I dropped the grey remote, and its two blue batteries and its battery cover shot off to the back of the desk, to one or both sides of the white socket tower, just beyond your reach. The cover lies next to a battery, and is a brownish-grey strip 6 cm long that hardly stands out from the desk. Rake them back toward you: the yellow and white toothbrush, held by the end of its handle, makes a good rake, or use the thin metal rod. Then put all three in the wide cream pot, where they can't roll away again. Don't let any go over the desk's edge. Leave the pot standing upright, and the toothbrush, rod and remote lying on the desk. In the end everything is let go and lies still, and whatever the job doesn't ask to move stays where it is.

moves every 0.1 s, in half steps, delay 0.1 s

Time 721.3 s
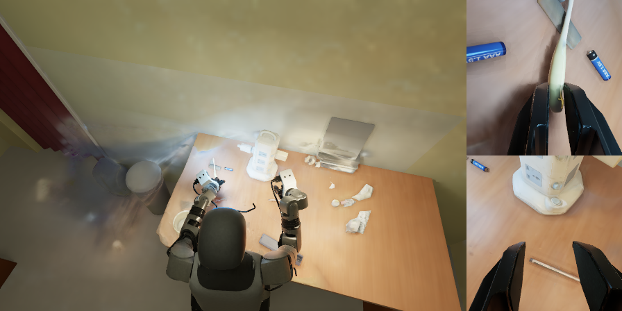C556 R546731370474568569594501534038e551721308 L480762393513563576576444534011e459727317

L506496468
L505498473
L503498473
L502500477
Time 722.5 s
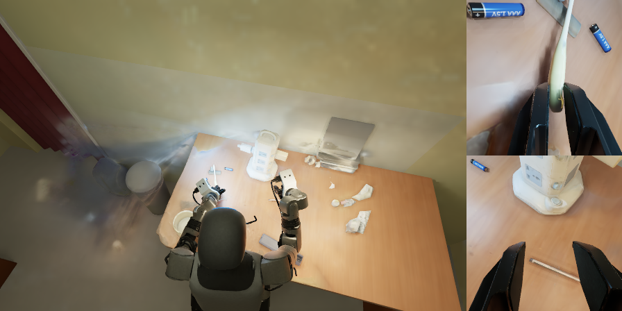C556 R546731370474568569594501534038e551721308 L480761383513563577576444533011e456733307

L501506494
L501506494
L501506496
L499506496
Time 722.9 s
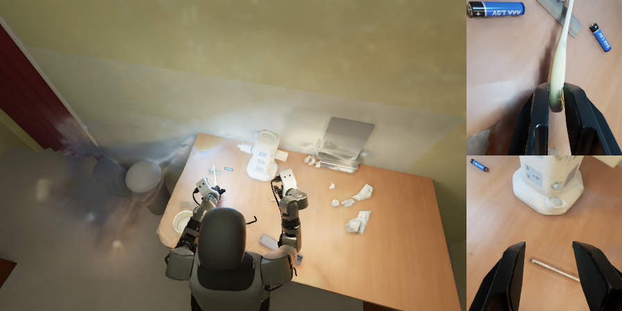C556 R546731370474568569594501534038e551721308 L481761383513562577576444533011e456733307

L500506498
L500506498
L500504498
L500504498
L500504498
L500504498
L500504498
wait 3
L503500506
L505498515
L506502523
L505504526
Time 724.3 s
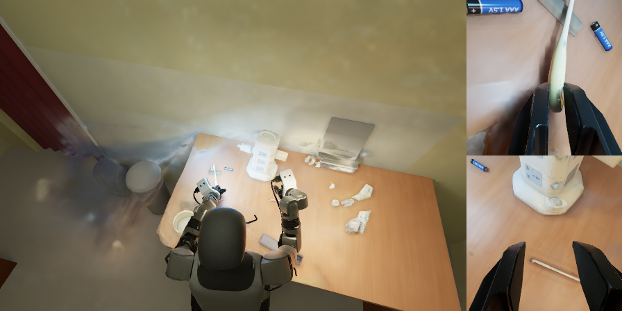C556 R546731370474568569594501534038e551721308 L481762384514563576576444533011e457733308

L501504518
L498500513
L498496498
L498494488
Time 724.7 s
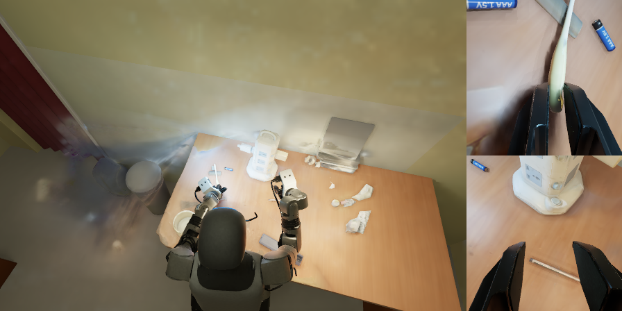C556 R546731370474568569594501534038e551721308 L482764385515564575575443533011e458732310

L502492467501498506490
L506490454501496508490
L507488440501494508490
L510486431503494508490
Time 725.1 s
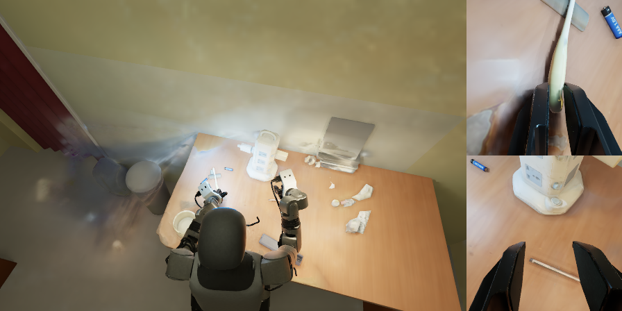C556 R546731370474568569594501534038e551721308 L483765379512566575575445536011e457735304

L507486450503496506490
L507486450503496506490
L508488444503496508490
L506488444505496505490
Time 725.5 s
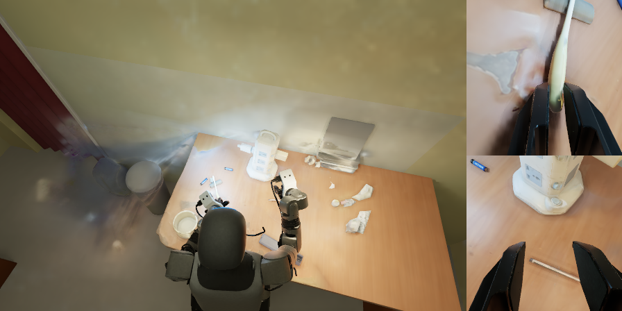C556 R546731370474568569594501534038e551721308 L484765367508567574576448539011e458738296

L505488452505498505490e509508452
L503454483507498503490e512502486
L501420508507500503490
L504428532508502501490
